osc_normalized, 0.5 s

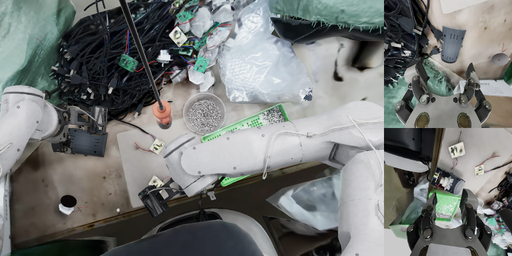R 261 -38 120, -2 7 -100, 94 33 1, 57. L 444 214 99, -1 -9 -100, -96 28 -2, 94. Camera 217 -43 1054, 16 -5 -99, -28 -96 0

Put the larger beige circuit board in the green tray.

[-0.008, 0.339, -0.130, -0.094, -0.011, 0.279, 0.06, -0.076, -0.009, -0.137, 0.104, -0.017, -0.195, -0.54]
